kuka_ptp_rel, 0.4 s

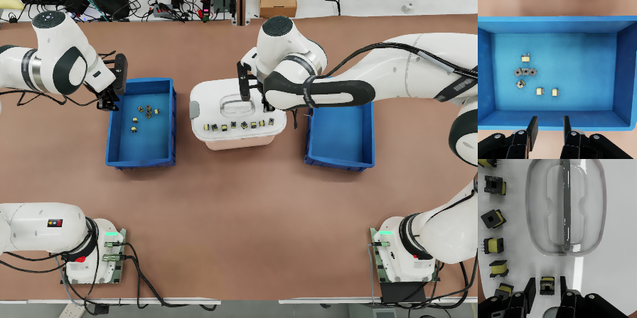R joints 26 20 22 -107 -9 126 -42, 426 -68 181, 0 -1 -100, 99 11 0, 33. L joints 0 -16 -12 -146 -4 130 77, 418 439 212, -1 0 -100, -100 -6 1, 35. Camera -87 23 1040, 35 0 -94, 0 -100 -1

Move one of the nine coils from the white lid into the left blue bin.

R: PTP_REL {A1 -5.01, A2 -13.55, A3 -0.07, A4 -9.01, A5 6.25, A6 -3.33, A7 -7.70}
R: GRIP(32.7)
L: PTP_REL {A1 -5.01, A2 0.17, A3 -6.87, A4 2.39, A5 -1.82, A6 -1.70, A7 -11.01}
L: GRIP(42.8)
